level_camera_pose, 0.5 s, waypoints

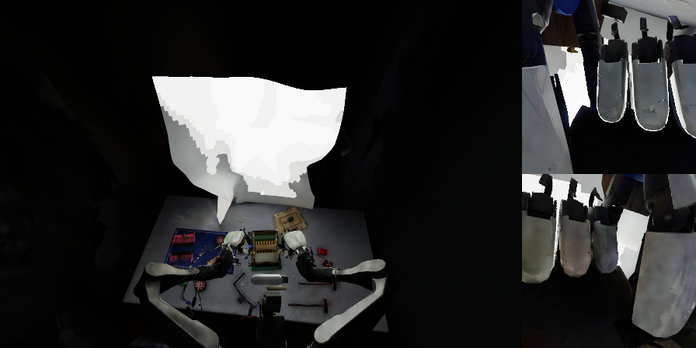R 116 1130 473, -78 61 13, 4 26 -97, 15, tips 44 92 67, 46 51 73, 26 76 6, 41 75 -7, 54 72 -21. L -47 1136 468, 93 35 8, -8 -1 100, 22, tips 45 -94 67, 45 -46 69, 25 -71 7, 30 -78 -18, 50 -69 -22. Camera 1209, 0 77 64, 100 -1 0
R529783368422561513504526403015t500500500i500500500m500500500r500500500l500500500 L488784367593535508492499600022t500500500i500500500m500500500r500500500l500500500

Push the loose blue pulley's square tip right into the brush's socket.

R529783368422561513503525403000t500501500 L490784367594534507492499600000
